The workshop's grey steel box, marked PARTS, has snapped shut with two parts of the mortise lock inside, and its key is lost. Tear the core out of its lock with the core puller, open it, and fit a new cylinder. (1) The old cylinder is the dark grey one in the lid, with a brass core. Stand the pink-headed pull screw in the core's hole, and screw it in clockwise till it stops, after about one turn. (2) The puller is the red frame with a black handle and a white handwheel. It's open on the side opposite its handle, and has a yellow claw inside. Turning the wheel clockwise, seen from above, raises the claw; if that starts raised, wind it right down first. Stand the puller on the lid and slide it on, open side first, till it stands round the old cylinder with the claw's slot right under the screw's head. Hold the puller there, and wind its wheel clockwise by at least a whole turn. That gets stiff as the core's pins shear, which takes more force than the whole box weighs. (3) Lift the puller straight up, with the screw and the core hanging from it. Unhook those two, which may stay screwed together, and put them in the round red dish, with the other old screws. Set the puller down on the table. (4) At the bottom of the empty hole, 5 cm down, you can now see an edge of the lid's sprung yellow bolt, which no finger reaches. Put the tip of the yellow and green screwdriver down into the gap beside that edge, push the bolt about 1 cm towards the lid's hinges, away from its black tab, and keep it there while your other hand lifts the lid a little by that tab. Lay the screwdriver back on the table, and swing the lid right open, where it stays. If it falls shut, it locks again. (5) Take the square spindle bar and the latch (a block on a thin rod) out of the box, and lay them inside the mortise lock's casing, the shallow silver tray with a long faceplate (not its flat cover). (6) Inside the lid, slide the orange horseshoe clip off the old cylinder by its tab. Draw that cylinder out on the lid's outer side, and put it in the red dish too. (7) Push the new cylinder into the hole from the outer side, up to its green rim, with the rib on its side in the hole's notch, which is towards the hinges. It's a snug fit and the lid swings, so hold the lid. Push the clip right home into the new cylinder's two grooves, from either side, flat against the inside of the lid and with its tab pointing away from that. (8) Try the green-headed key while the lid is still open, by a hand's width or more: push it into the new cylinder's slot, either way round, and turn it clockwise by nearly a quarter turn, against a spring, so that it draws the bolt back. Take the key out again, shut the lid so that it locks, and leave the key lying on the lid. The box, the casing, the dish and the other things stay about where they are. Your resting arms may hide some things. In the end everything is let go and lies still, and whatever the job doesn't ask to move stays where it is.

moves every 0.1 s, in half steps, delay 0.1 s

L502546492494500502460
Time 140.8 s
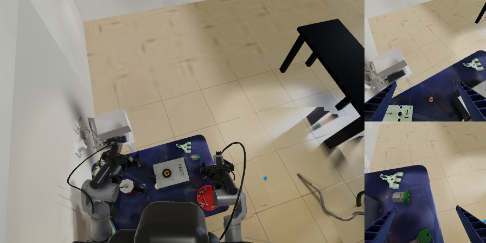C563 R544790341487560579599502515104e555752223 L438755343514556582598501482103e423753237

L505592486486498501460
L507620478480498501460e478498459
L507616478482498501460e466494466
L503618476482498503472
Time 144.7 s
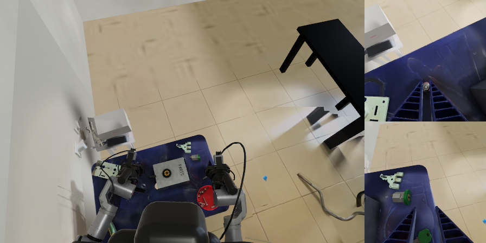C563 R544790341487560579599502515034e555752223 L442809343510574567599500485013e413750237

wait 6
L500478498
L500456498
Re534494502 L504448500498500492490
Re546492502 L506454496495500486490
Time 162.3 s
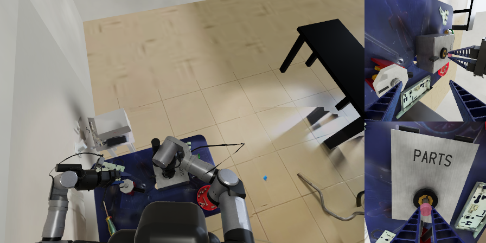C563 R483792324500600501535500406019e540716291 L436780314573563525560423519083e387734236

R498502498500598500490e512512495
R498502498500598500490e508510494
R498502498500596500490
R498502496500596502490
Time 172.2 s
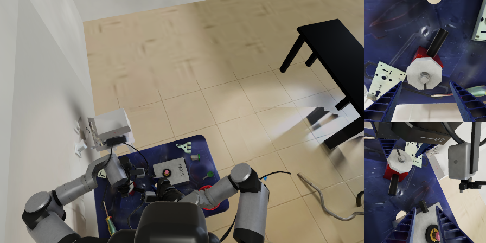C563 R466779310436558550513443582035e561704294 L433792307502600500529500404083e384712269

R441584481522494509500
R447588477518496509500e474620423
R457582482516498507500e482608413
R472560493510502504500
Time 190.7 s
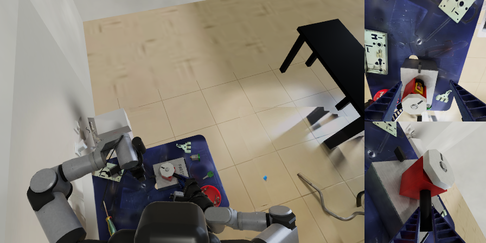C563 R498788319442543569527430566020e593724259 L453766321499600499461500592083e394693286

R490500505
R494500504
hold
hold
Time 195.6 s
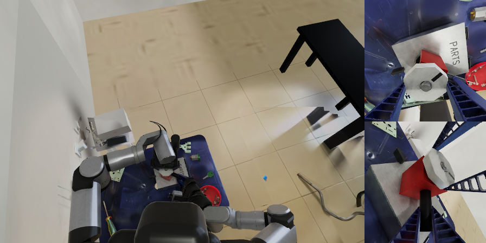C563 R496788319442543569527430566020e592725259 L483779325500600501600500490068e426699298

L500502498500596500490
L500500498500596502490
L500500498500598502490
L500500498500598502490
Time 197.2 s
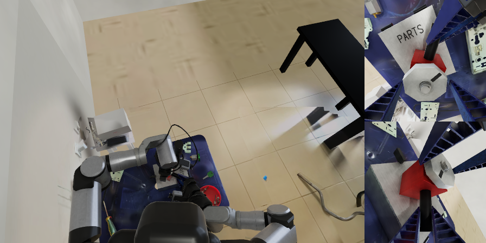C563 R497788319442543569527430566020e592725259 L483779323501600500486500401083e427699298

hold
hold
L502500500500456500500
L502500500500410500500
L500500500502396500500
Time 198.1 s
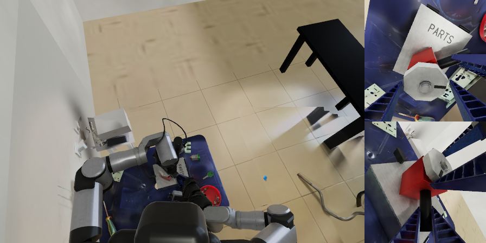C563 R497788319442543569527430566020e592725259 L483779324500600501577501436083e428702298

L502500500500396500500
L500500500500396500500
L500500500500398500500
L500500500500398500500
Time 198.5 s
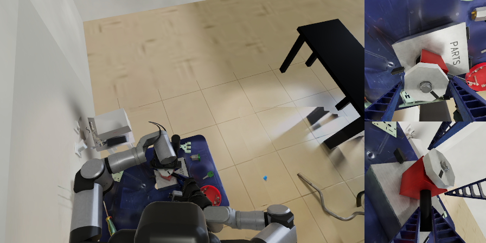C563 R497788319442543569527430566020e592725259 L483779324499600501600501510083e427704297

L500498500502396500500
L498498500502396500500
L500500500500398498500
L500500500500398498500
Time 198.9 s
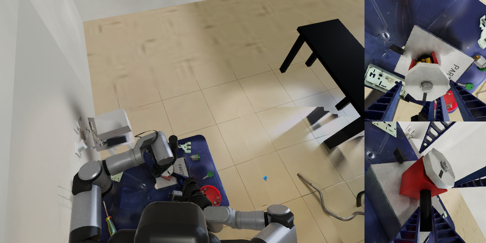C563 R497788319442543569527430566020e592725259 L483779325498600500564501577083e424707296

L500500500500396500500
L500498500500442500500
L502498500500488500500
L500498500
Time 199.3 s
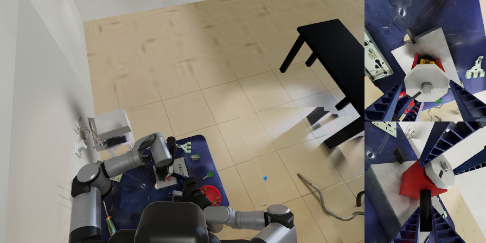C563 R497788319442543569527430566020e592725259 L482779325498600499514501599083e423710294

hold
hold
L500500502502500500460
L500500502502500500460
L500500500500500500460
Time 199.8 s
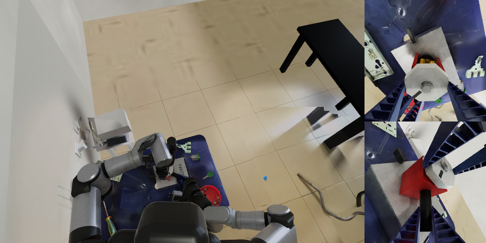C563 R497788319442543569527430566020e592725259 L483779325498600500514500599069e423710294

L500500498500500500460
L500500498500500500460
L500500498500500500460
hold
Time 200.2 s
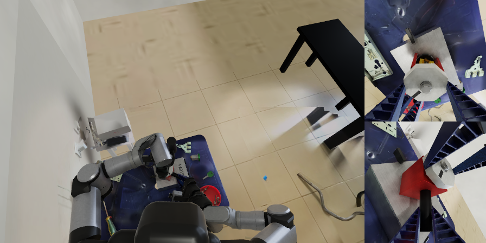C563 R497788319442543569527430566020e592725259 L483779325498600500514500599068e423709295

hold
L500500498498546500490
L500500498498590500490
L500500498498604500490
L500500498500604500490
L500500498500604500490
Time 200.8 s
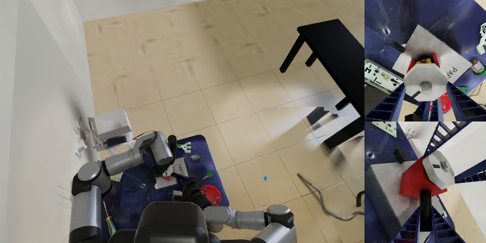C563 R497788319442543569527430566020e592725259 L483779325499600501570500571068e424707296

L500500498500604500490
L500500498498604502490
L500500500500604502490
L500500498500604500490
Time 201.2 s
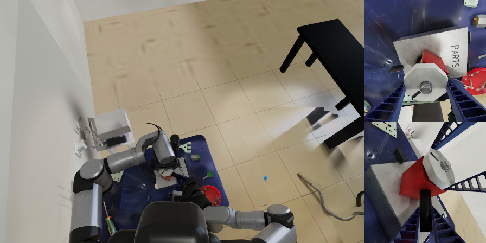C563 R496788319442543569527430566020e592725259 L483779325500600501600500500068e426704297

L500500498500606500490
L500500498500606500490
L500500498500604500490
L500500498500604502490
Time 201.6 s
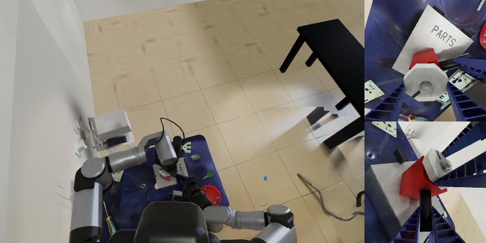C563 R496788319442543569527430566020e592725259 L483779324501600501570500429068e427701298

L500500498500604502490
L500500498500606500490
L500502498498606500490
L500502498500560500490
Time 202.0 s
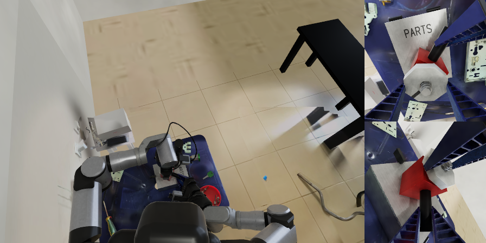C563 R496788319442543569527430566020e592725259 L483779324501600500498500400068e427699298

L500500498500514500490
hold
hold
hold
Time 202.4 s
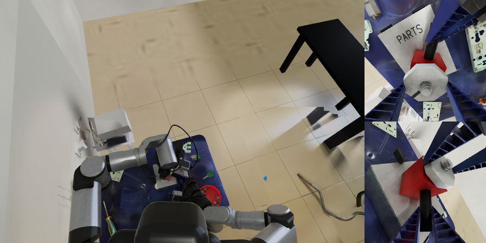C563 R496788319442543569527430566020e592725259 L483779324501600500482500402068e427699298

L500500498500500500517
L502500498500500500517
L500500498500500500515
L500500502
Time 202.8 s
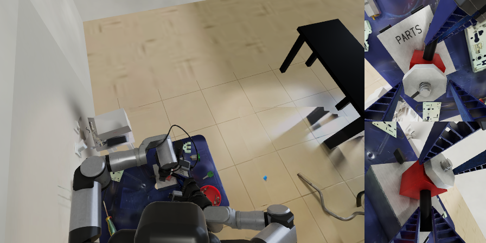C563 R496788319442543569527430566020e592725259 L483779323501600500482500402082e427699298

hold
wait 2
L500474502
L500448502
R500494500 L494442504502494498500
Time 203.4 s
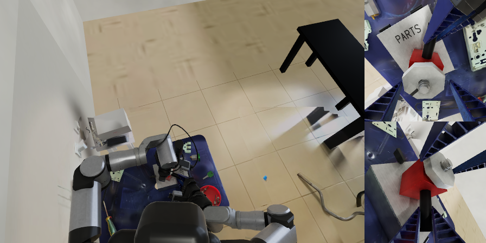C563 R496788319442543569527430566020e592725259 L482776323501600499482499402083e426697298

R500486500 L486452501502490496500
R498478500 L468474496502480494500
R498474500 L458488496502472490500
R498468498 L450502491503470488500
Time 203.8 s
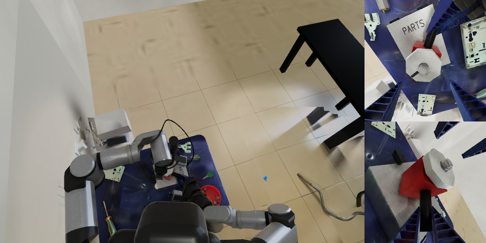C563 R497785320442543569527430566020e593724260 L478768323504600501494501400083e420693298

R498462498 L450502491503468488500
R496458500 L448504489502468490500
R496458500 L448502491503468488500
R522462491500502502490 L450502491503470488500
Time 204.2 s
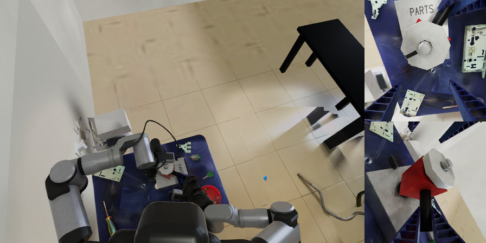C563 R497779319443543570527430566020e595720261 L468768321511599505517503402083e405694293

R549466480500506502490 L452502494502470490500
R543482482 L468502494500480494500
R541490478500504500490 L470502496500482494500
R555492475500504500490 L466500496502476490500
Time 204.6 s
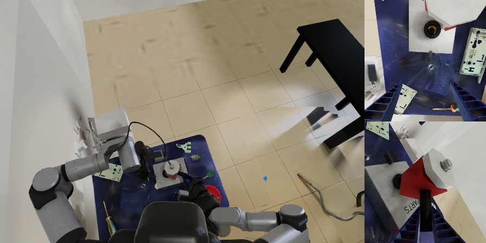C563 R505774317445543572529430565020e600715257 L459769320516598508535502406083e394693286

R553498477498506500490e532476452 L464502494502478492500
R549506474500506502490e527482449 L470502494502482494500
R557510473500506502490 L470500496502480494500
R570520471498506498490 L464500496502478494500
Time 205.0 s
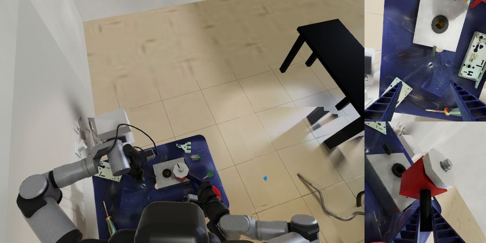C563 R516773312447542574533430563020e606710249 L453769320519597512550501413083e387692280

R543514484 L478502497502488496500
R541514484500504500490 L492500498
R553512479500506502490 L502498500
R572524472498508498490
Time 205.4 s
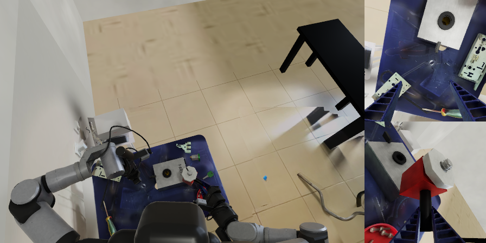C563 R526776309450542576536430562020e610705243 L449769319520597514556501417083e383691277

R543516482
R543518482498504498490
R555520477498506500490
R570530471498508498490
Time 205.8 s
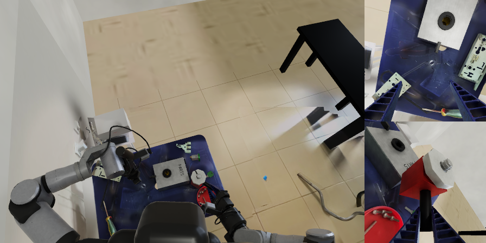C563 R536778305453542578538430561020e612701238 L449769319520597514556501417083e383691277

R563538473498506498490
R557544475498506498490
R551544479498506498490e499510478
R529526485e499510482
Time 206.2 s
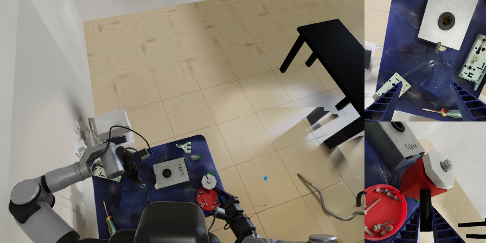C563 R548786300456543579541431560020e612699235 L449769319520597515556501417083e383691277

R520522493
R518524495
R520528493500502498490
R516524491
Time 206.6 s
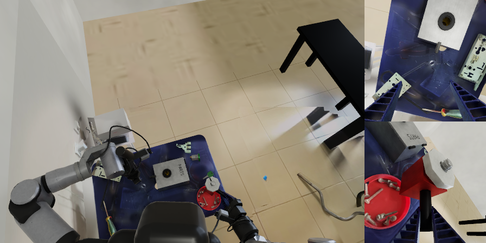C563 R552791299457543580541431559020e612701233 L449769319520597515556501417083e383691277

R508514492
R506514494
R502514496
R502514496
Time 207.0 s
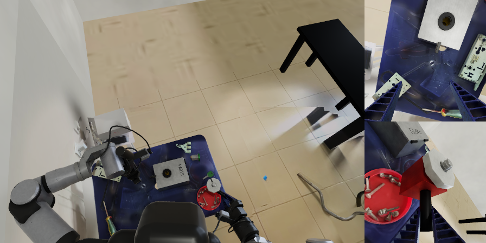C563 R554794299458543580541431559020e611703232 L449769319520597515556501417083e383691277

R502512496
R502514496
R502514498
R502508498
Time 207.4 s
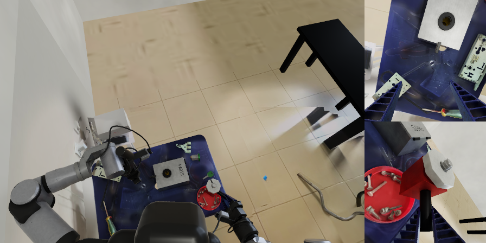C563 R554796298458543580541431559020e611705232 L449769319520597515556501417083e383691277

hold
hold
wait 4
R500508500500502500490
R502516500
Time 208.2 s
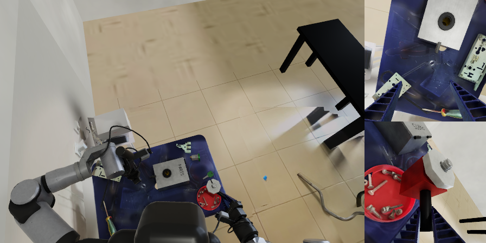C563 R554797298458543580541431559020e610706232 L449769319520597515556501417083e383691277

R504520498
R506520496
R502516498
R502514500
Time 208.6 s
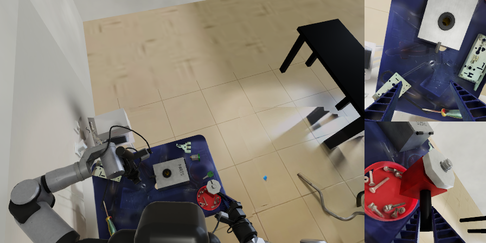C563 R555801298459543580542431559020e609709232 L449769319520597515556501417083e383691277

R500512500
R502512498
R506508496
R508504494
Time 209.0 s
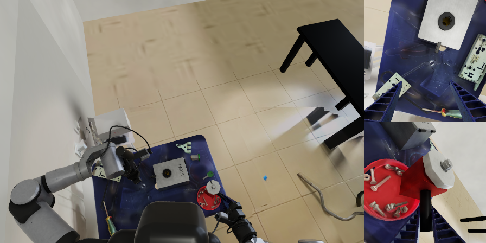C563 R555803298459543580542431559020e609711232 L449769319520597515556501417083e383691277

R512502491
R519502487
R523504483
R521504485
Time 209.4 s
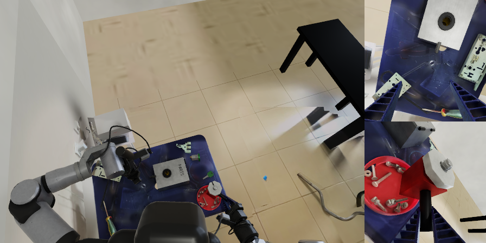C563 R557803296458543580542430558020e609710231 L449769319520597515556501417083e383691277

R519504485
R512502491
R512502491
R512502491
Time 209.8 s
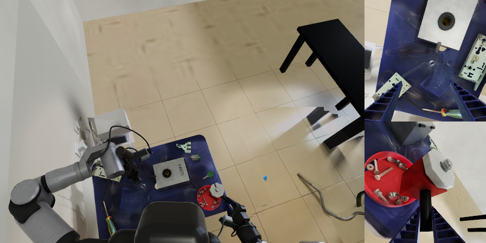C563 R559803295458543580542430559020e609709231 L449769319520597515556501417083e383691277

R515504489
R515502489
R512502491
R508502492
